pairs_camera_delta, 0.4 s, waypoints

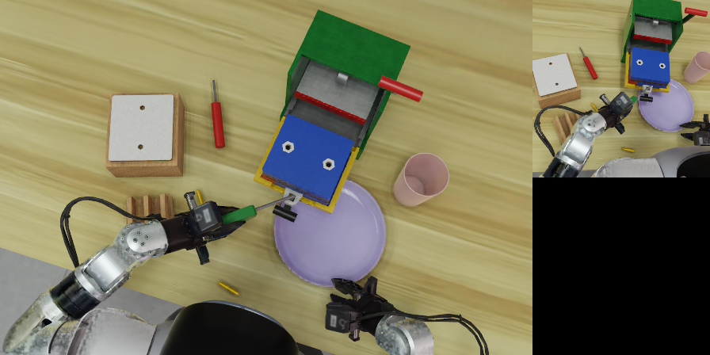R 117 189 923, -50 -25 83, -3 96 26, 25. L -48 64 886, 82 -19 54, -37 -90 24, 17. Camera 978, 0 -26 -97

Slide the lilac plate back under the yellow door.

R: position x=-9 y=-2 z=+19 rotation rx=-0.7 ry=+0.6 rz=-0.1 grip=-1 | L: position x=+0 y=-5 z=-15 rotation rx=-0.6 ry=+0.1 rz=-0.1 grip=-17
